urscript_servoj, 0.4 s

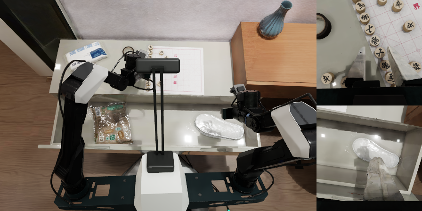R joints 6 61 -10 -23 -4 -3, 236 -318 371, 48 4 -88, 9 -100 0, 0. L joints -36 114 -73 -27 17 10, 471 53 339, 64 -31 -70, -44 -90 0, 40. Camera -27 -2 1230, 32 0 -95, -4 -100 -1
servoj([0.0969, 1.0714, -0.1819, -0.4011, -0.0614, -0.0440]) # right
rq_move(255) # right
servoj([-0.6342, 1.9833, -1.2772, -0.4702, 0.2941, 0.1741]) # left
rq_move(153) # left

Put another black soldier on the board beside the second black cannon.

servoj([-0.5392, 1.8772, -1.0682, -0.5792, 0.2064, 0.1985]) # left
rq_move(152) # left
